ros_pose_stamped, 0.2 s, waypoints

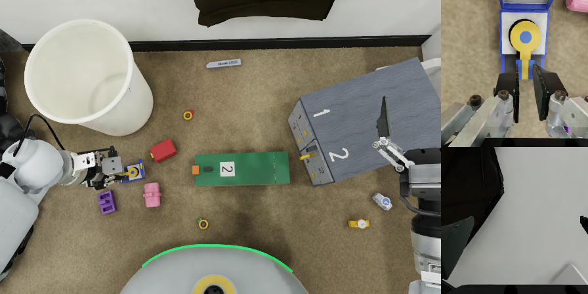R 464 -243 474, 98 13 18, -1 -80 61, 100. L 377 354 39, 4 -17 -98, -97 -24 0, 17. Camera 306 1 860, 19 8 -98, 3 -100 -7
right_pose: {position: {x: 0.4639, y: -0.2434, z: 0.4739}, orientation: {x: 0.591, y: 0.247, z: 0.740, w: 0.203}}
right_gripper: {position: 0.0996}
left_pose: {position: {x: 0.3765, y: 0.3540, z: 0.0389}, orientation: {x: 0.784, y: -0.615, z: 0.070, w: 0.054}}
left_gripper: {position: 0.0170}

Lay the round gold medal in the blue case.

left_pose: {position: {x: 0.3788, y: 0.3530, z: 0.0347}, orientation: {x: 0.784, y: -0.615, z: 0.068, w: 0.054}}
left_gripper: {position: 0.0027}
